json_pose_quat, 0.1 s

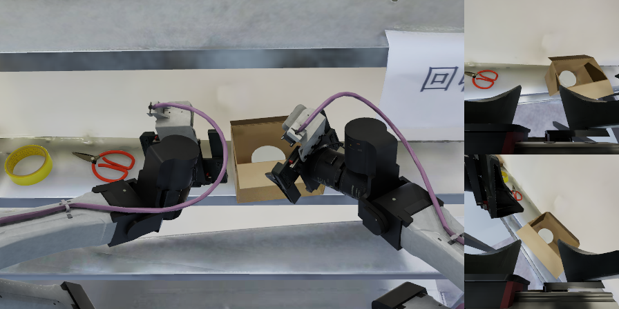R 260 -89 205, 66 71 -25, 75 -60 28, 85. L 289 70 180, 95 -16 -27, -12 -98 16, 87. Camera -261 -12 850, 63 2 -77, 0 -100 -2
{"right": {"position": [0.260, -0.089, 0.205], "rotation": [0.161, -0.673, -0.418, -0.589], "gripper": 0.085}, "left": {"position": [0.289, 0.070, 0.180], "rotation": [0.099, 0.798, 0.000, 0.594], "gripper": 0.087}}

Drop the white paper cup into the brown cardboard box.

{"right": {"position": [0.259, -0.094, 0.204], "rotation": [0.146, -0.693, -0.396, -0.585], "gripper": 0.087}}
